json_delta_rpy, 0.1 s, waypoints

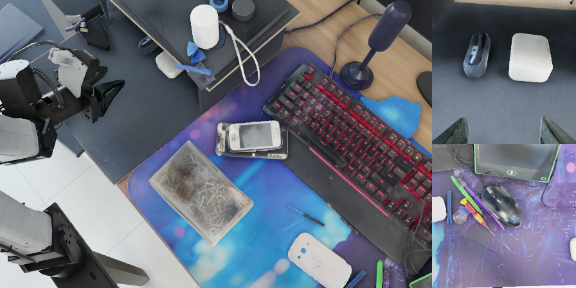R 276 -278 311, 44 0 -90, -2 -100 -1, 98. L 268 449 77, 92 13 -36, 15 -99 3, 46. Camera 159 8 746, 24 27 -93, 75 -66 0

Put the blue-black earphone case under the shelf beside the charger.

{"right": {"position": {"x": 0.2, "y": 0.2, "z": 0.2}, "rotation": {"roll": 0.1, "pitch": -0.1, "yaw": -0.1}}, "left": {"position": {"x": -0.7, "y": -2.1, "z": 5.0}, "rotation": {"roll": 1.1, "pitch": -0.6, "yaw": -0.5}}}
